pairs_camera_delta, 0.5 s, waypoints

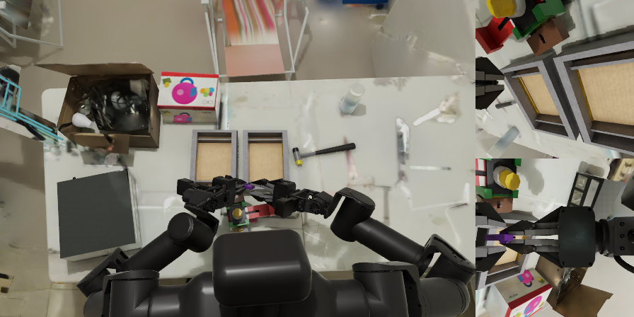R 55 92 1160, -84 -17 52, 8 -98 -19, 23. L 10 84 1181, 53 -12 84, 7 -98 -19, 6. Camera 1308, -1 -33 -94

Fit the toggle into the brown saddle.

R: position x=-11 y=-2 z=+7 rotation rx=+0.0 ry=+0.1 rz=+0.0 grip=-4 | L: position x=+0 y=+0 z=+0 rotation rx=+0.0 ry=+0.1 rz=-0.1 grip=-6
